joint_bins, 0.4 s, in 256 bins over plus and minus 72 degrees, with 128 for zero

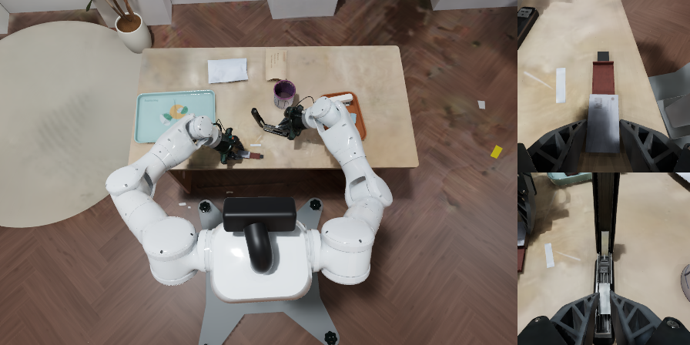R joints -51 -59 51 -70 1 27 63, 511 -92 54, 19 60 -77, 95 -31 0, 10. L joints 37 -48 -12 -75 -19 8 -58, 412 76 13, -8 -59 -80, -99 14 0, 30. Camera -39 -3 1189, 30 0 -95, -1 -100 -1

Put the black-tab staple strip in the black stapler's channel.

128 128 128 128 128 128 128 18 128 128 128 128 128 128 128 65
